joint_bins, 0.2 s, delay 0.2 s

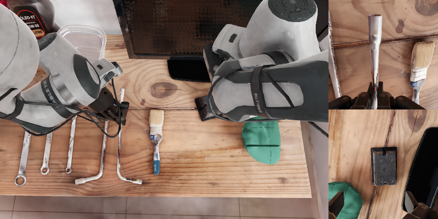R joints -40 8 43 -150 -13 157 -90, 438 -239 193, 3 2 -100, 97 23 3, 89. L joints -13 35 -7 -133 -50 153 32, 389 79 48, -23 -36 -91, -1 -93 37, 9. Camera 153 -60 884, 31 1 -95, 1 -100 0

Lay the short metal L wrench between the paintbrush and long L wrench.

128 127 126 128 127 126 131 254 129 131 127 130 127 129 130 1
